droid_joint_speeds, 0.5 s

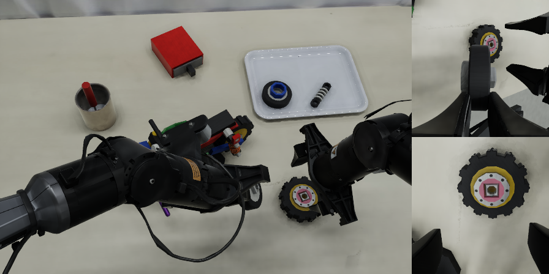R joints 22 81 -44 9 48 88, 233 -192 110, 12 15 -98, -95 -28 -16, 74. L joints -52 89 -59 -28 31 -38, 192 -55 184, 14 -60 -79, -1 -80 61, 18. Camera -6 20 737, 47 -5 -88, -4 -100 4

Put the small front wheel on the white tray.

[-0.09, -0.35, 0.07, 0.57, 0.10, -0.50, 0.12, 0.00, 0.02, 0.00, 0.00, 0.00, -0.02, 0.96]
